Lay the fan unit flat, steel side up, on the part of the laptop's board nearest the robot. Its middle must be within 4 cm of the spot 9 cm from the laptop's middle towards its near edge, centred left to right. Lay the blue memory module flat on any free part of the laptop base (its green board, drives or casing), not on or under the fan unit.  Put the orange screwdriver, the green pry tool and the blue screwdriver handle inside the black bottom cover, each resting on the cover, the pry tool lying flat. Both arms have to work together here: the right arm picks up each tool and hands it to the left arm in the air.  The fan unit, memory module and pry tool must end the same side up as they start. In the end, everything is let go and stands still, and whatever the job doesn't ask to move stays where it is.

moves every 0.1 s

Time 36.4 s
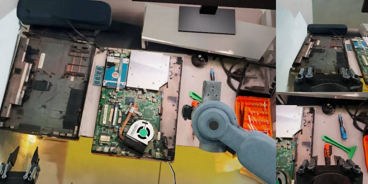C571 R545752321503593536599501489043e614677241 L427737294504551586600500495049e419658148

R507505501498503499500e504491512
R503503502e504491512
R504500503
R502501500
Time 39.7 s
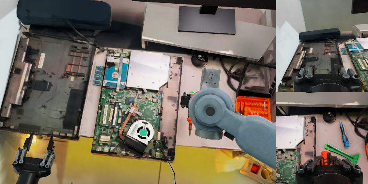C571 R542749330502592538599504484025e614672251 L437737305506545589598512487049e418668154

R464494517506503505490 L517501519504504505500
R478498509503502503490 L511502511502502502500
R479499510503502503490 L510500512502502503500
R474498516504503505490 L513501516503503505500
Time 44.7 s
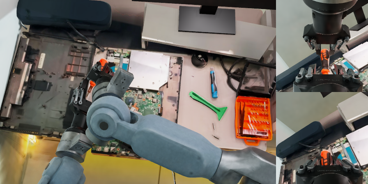C571 R477739354487568572583547470025e568694264 L470740347519525595583548471049e420697194

Re503495508 L501504510
Re503495508 L502502504500501500460e496501506
R502501500 L502500501500501500460e495500504
R502503499 L501500500500501500462
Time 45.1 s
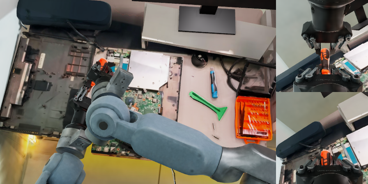C571 R476739354487568572583547470025e569693266 L470741349519525595582548471019e419698197

L502500499500501500481
L502500499500500500482
L502500499500500500482
R501502500500501501526 L503500499
R501501499500501501526 L503500499
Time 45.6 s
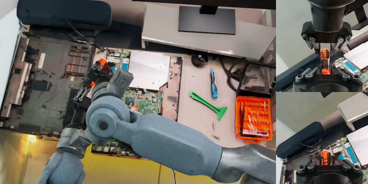C571 R476739354487568573582548470035e569693265 L470741348519525595582549471019e419698197

R501501499500500500522 L503500499
R501501500500500499507
R502502500
R501502500
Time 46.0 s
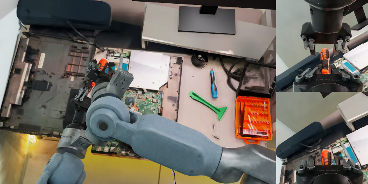C571 R476739354487568573583548470049e569693265 L471741348519525595582549471019e419698197

hold
R503493492 L495505495
R505485483 L489510490
R517489484498497498500 L476513500495497497490
R530496488496495496500 L468510514492495493490
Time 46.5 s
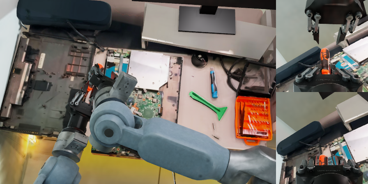C571 R481736348487570571585545471049e574692264 L465746347519529594585544469019e418697196

R533498494497497496500 L472500519494495493490
R530499497497497497500 L472498522494495494490
R532504497496496496500 L472500523493495493490
R535505501496496495500 L471497526494494493490
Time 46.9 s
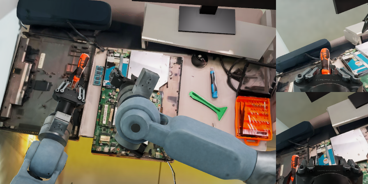C571 R494737346487574566589538474049e586688263 L455747355516538591590532472019e418699201

R533504500496496495495e524493492 L471499525493494492490
R535503502496496495495e524492491 L471500525492494492490
R534506499496496496500 L470499525493494493490
R535505501496496495500 L473502523493494492490
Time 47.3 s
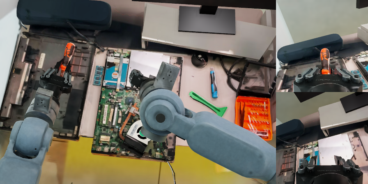C571 R508739345488579560593531478045e596684260 L445749364513547587595518476019e419700210

R536506499495495495500 L474507521492494491490
R534503502497496495500 L476507520493494492490
R535504502497496495495 L482514513494495494490
R534505500496495495495 L489524506494495494490e498500515
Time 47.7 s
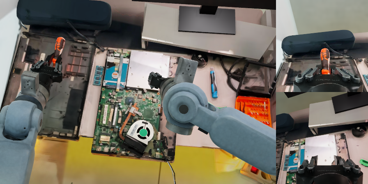C571 R521741344490584554596523483043e605677258 L437754370512555583598505482019e420702217

R536504502496497495500e518489492 L492528502493496494490e497499512
R534504501496497495500e516490491 L494520502496498497490
R536508499496496495500 L497512503
R536508500496496495500 L499510501
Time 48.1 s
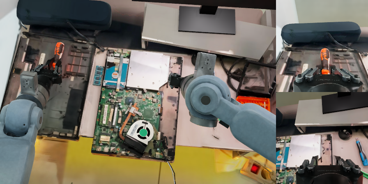C571 R535744344492587548598515488041e613672255 L435762371512559580599501485019e420701220

R535509500496496495495 L500507501
R536509502496496495495 L501504501
R536510501496497495500 L501502502e492497503
R535511501496497495500 L500500502e491497503
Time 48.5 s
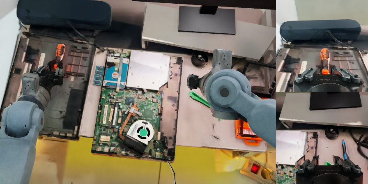C571 R548747343495590542599509494036e618666253 L436765370512559580599500485019e419701221

R535514500495496494500 L498499502
R534514500495496494500e511479505 L499498502
R531513500496496495500e511478507 L499498502500500500521
R532512501497496495500 L499498502500500500521
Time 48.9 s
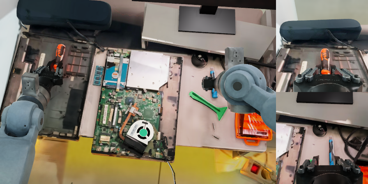C571 R560752343498593536600502500036e622659254 L436765370512559580599501485027e418701221

R521508500498498497500 L499488499501500500518
R509503500 L499481497501500500506
Re503488509 L498479497
Re503485510 L497482498e490496495
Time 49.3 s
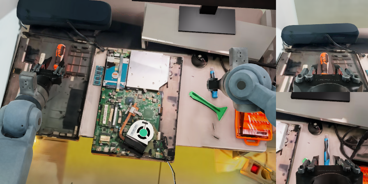C571 R563754343499594535600501501036e623656255 L436759369512558580599501485039e417700219

R504499501 L497485498e489496497
R503500500 L499488497
R502501499 L501491497
R502501499e502490507 L500493498
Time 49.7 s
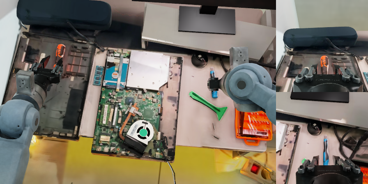C571 R563754343499594535600500501036e624654257 L436755368512558580599501484039e414699218

R502500499e502488508 L498493499
R504499501 L498492499
L497492499e490496500
L498494500e488495501
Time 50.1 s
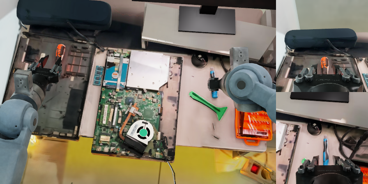C571 R563754343499594535600500502036e624651259 L435753368512559580599501485039e412699217

Re500494505 L499496500
Re500494505 L501496501
R502500501 L500497502
L499498501
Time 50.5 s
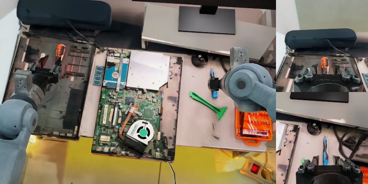C571 R564754343499594535600500501036e624650260 L435752368512558580599501485039e411698217

L499498501
L499498501
L499498501
L500498501
L500498501
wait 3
R500507505
R499514511
R499521515
R499525516
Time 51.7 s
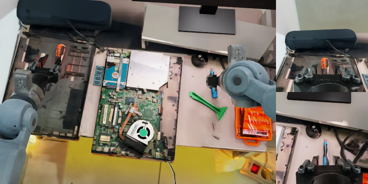C571 R563759348499594535600500501036e622652262 L435752368512558580599501485039e411698218

R501523511 Le492496503
R501518505e492501512 Le490496503
R501511502e495496510
R500506503
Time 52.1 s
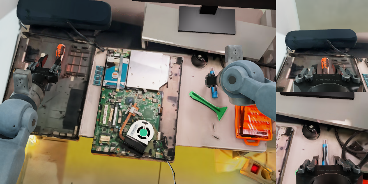C571 R564766350500594535600500501036e619654266 L435752368512558580599501485039e408697218

R499503502
hold
R498500500500500500464
R498500500500500500464
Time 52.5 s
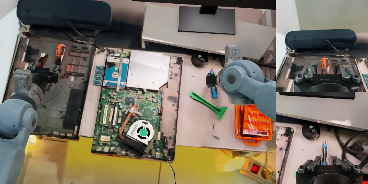C571 R564766350500594535600500501019e619654266 L435752368512558580599501485039e408697218

R499500500500500500476
R499500500500500500489
R499500500500500500489
R499500500500500500489
R499488498 L503499498503500499500
R499476496 L507497495506500499500
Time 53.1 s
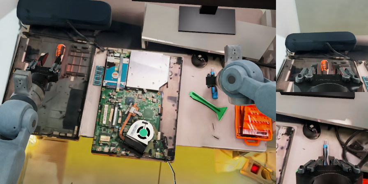C571 R564764349500594534600500501013e619653266 L436750368512555583599501485039e408697217

R495465497501501501490 L510501490507501499500e499498484
R489463497 L512500489509501498500e499498483
R486466497502500502490 L510501489508501499500
R477477501504502504490e501494503 L510503488507501499500
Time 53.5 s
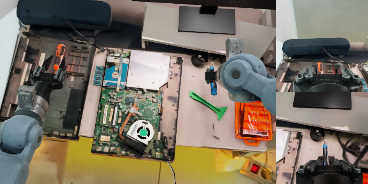C571 R560751348499593536600502498013e622649265 L440748365515543589599500484039e409696211

R469488503505504505490e494503507 L511502489508501499500
R462494501504504505490 L512503488508502499500
R462496501504504505490 L513503487508502499500
R462497503504504505490 L512502487508501500500
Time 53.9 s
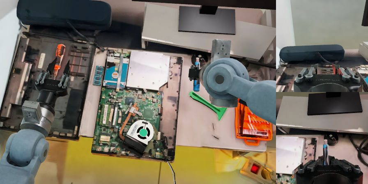C571 R546748350496590543599509491013e618653268 L444745362517529594598501482039e410697206

R462498503504504505490 L514503487508502500500
R462497503505504506490 L515502486507502501500
R463497503505504506490e483523502 L516501484507502503500
R464498502504504505490e481525501 L518499484507502503500
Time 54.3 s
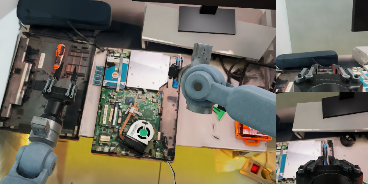C571 R531748353492586550598517486013e611660271 L450743357519517597598506479039e413697203

R462499502504505506490 L518501484505502505500
R463498504504505505490 L519500484504503507500
R465499504504505505490 L520497484504503507500
R464498505505505505490 L518496485502502508500
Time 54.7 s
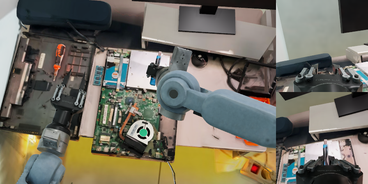C571 R516747355490582556595525480013e602668274 L457742351521513597596517477039e413696199

R465499503504505505490 L517497486500502509500
R464499503504504505490e474524498 L517495487500502509500
R466498502504505505490e473524495 L514496488499502509500
R465497499504506506490 L514497489498502509500
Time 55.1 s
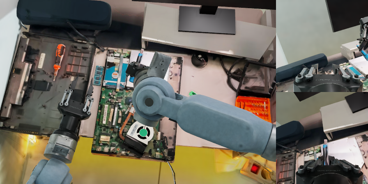C571 R501746357488577563591534476013e591677274 L463740346522516596592530474039e413695196

R465495499504505506490 L513496490498502509500e502498491
R466493497504504505490 L513496490498501508500e503498491
R471493495504504504490 L510497491498501507500
R474494494503503504490e479514494 L509497492498501507500
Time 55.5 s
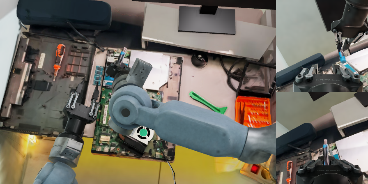C571 R487742356487572569587542473013e582682275 L467738343521521596587540472039e413694194

R480496495502503503490e483512494 L507498493498501506500
R488497497501502502490 L506499495499501503500
R491496498501501501490 L504500496499500503500
R492496498502502501490 L503501496499500503500
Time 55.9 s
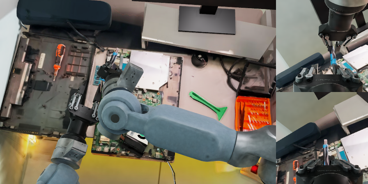C571 R482741355487570571585545471013e577685274 L469737342520523595585545471039e412694193

R489496497 L504499496499500502500
R492499497500501501490 L503501496499500502500
R495498499 L503500496
R495498498501501501490 L503501497499501502500
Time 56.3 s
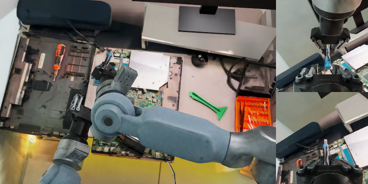C571 R479740355488569571583546470013e574685274 L470737341520524595584546471039e412694193

R494497499 L502501497
R494499497501500501490 L503501497500500502500
R496498499 L503501497
R498500498 L502502498
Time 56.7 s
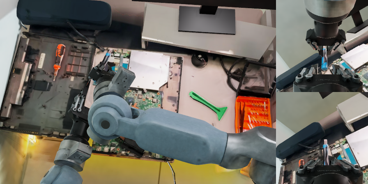C571 R477739354487568572583547470013e573686274 L470737340520524595583548471039e412694192

R498499499 L500502499
L500502499
L500502499
L500502499
L500502499
L500502499
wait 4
L499503506
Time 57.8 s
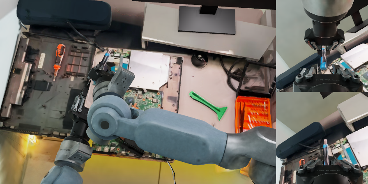C571 R477739354487568572583548470013e573686274 L471738340520525595582548471039e413694193

L499505513
L499506519
L499506521
L499505516
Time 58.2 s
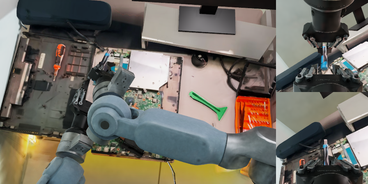C571 R477739354487568572583548470013e573686274 L470740346519525595582549471039e414696197

L500502511
L501501506500501500461
Re500497504 L501499503500501500461
Re500497504 L501499501500500500473
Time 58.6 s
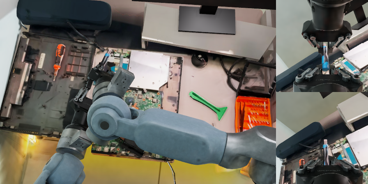C571 R477739354487568572583547470013e573686274 L470741348520525595582549470017e415697199

L501499501500500500484
L501499501500500500484
L501499501500500500484
R500500501500500500526
R500500501500500500526
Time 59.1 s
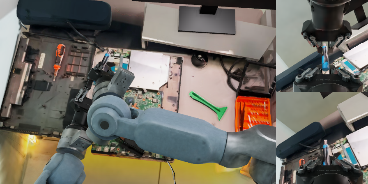C571 R477739354487568572583547470024e573685275 L470741348519525595582549470017e415697199

R500500501500501500522 L501498501
R500500500500501500507 L501498501
L501498501
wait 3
R504493491 L495503495
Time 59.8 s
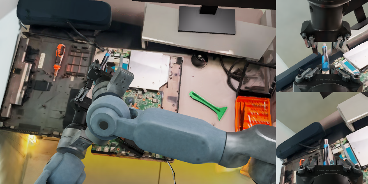C571 R477738353488568573583547470037e574685275 L470741348520525595582549470017e415697199

R507484482500499500500 L490508489
R516488481498492497500 L478513482496496496490
R526496486495487494500 L470513478493492493490
R524498494497491495500 L477506483495494495490
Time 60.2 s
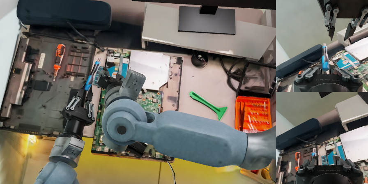C571 R484736347484572568588541477037e584681274 L463745342516529594586542473017e413694193

R521497497498490495500 L476504484495493494490
R525503495495487493500 L470504482493490491490
R525502500497491495500 L477503485494492493490
R521500500497491496500e522489495 L477502485495492494490
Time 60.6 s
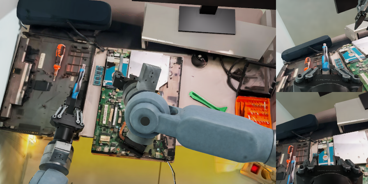C571 R493737344479577560594534489037e594675274 L453747336508536593593531480017e413692186

R524504496495487493500e525486495 L472503482493490491490
R522502500497491495500 L477503485495493494490
R521501500497491495500 L477502486495493494490
R525504496496487493500 L472506482492490491490
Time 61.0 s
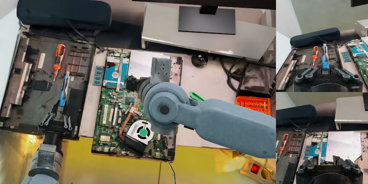C571 R502738342477583551597525504037e602670272 L443749330502545589598519489017e414689180

R523502501498491495500 L478503486495493494490
R523503498496490495500 L481507489495493493490
R528505494494486492500 L477516486492489490490e516500490
R536505499495486491500 L481525490492489491490e520506497
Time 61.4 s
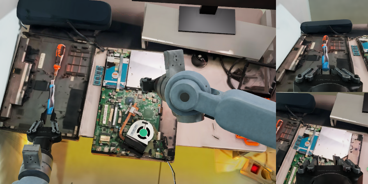C571 R512740340476588541596517520037e610662272 L435754325496554584600507500017e418688176

R533506498495485492500 L488532495493490491490
R523504499497491495500 L493524498495494495490
R524504500497492494500 L495516500498498499490
R528506495495486492500e510471508 L496515500
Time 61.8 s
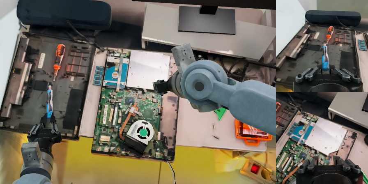C571 R521742338477593530592511536037e614653272 L433762325494558581600501507017e422691178

R538507499495485491500e510445521 L498514499
R539507500495485490500 L500510499e492500504
R541508500495485489500 L500504500e490499503
R540510499495484490500e486435529 L498502499
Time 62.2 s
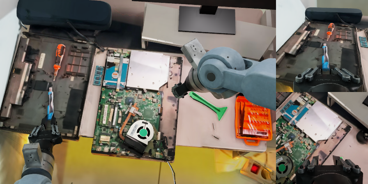C571 R535746335483597517582505556037e615631282 L433765324494559581600501507017e421691179

R538511499495484490500e479443527 L499501500500499499520
R538510501495485490500 L499501500500499499520
R524506502497491494500 L498501500500500500517
R521507501497493494500e484481512 L498492497500500500506
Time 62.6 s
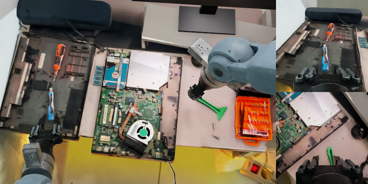C571 R546750334491599508571501571037e609616290 L433765324494559581600500507035e420691179

R519509497496491494500e480481514 L499484495
R521507501497491494500 L499482495
R514504501499495497500 L498489496e493495496
R509503500499497498500e486487508 L497491496e493495497
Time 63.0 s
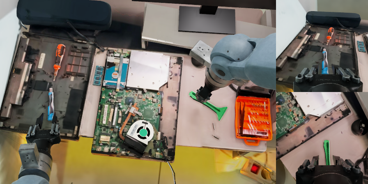C571 R552753333496600503563500578037e603611294 L433759323494558581600500507035e419689177

R506503499499497498500e481483511 L499491496
R508501501499497497500 L500491496
R507501500499498498500 L498493497
R505502500499498499500e484488507 L497494497
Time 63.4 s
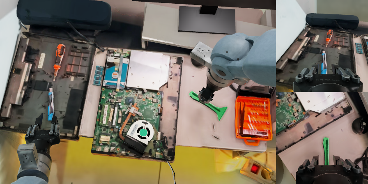C571 R554754333498600502560500580038e598607297 L433755322494558581600500507035e418688176

R504502500e479485509 L497495497
R506500502500498498500 L498495497
R507501501 L498495497
R503501499499498499500 L498496497
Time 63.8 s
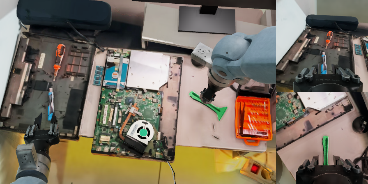C571 R556754333499600501558499581038e593603299 L433753322494558581600500507035e418687175

Re484490506 L497498498
Re485491505 L497501498
R502499502 L497501498
L497501498
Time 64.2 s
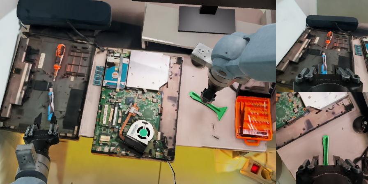C571 R556754333500600501557499582038e589601301 L433752322494558581600500507035e418687174

L497501498
L497501499
L498501499
L498501499
L499501499
L499501499
L499501499
L499501499
L499501499
hold
R497507502
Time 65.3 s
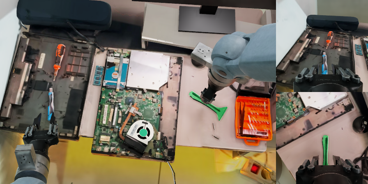C571 R556755333500600500557500582038e589602301 L433753322494558581600500507035e418687174

R494514504
R491522504
R492525505e476515511
R495521503e476510510
